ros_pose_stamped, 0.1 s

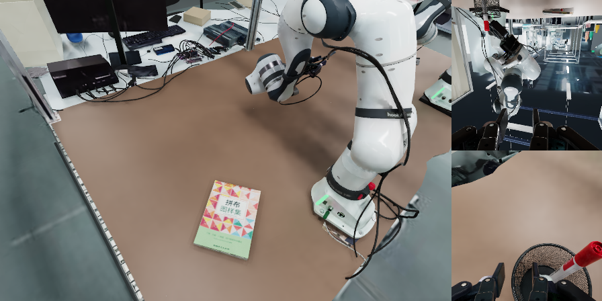R 159 -154 92, -47 44 -76, 69 73 0, 36. L 408 172 252, -27 -95 17, 96 -27 1, 33. Camera -54 1148 773, 46 -46 -76, -64 -77 8
right_pose: {position: {x: 0.1590, y: -0.1542, z: 0.0922}, orientation: {x: -0.349, y: -0.872, z: -0.125, w: 0.320}}
right_gripper: {position: 0.0362}
left_pose: {position: {x: 0.4078, y: 0.1716, z: 0.2524}, orientation: {x: 0.515, y: 0.386, z: -0.610, w: 0.463}}
left_gripper: {position: 0.0330}

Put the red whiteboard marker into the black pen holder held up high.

right_pose: {position: {x: 0.1638, y: -0.1598, z: 0.1263}, orientation: {x: -0.348, y: -0.873, z: -0.126, w: 0.319}}
right_gripper: {position: 0.0363}
left_pose: {position: {x: 0.4077, y: 0.1718, z: 0.2525}, orientation: {x: 0.514, y: 0.386, z: -0.610, w: 0.463}}
left_gripper: {position: 0.0329}
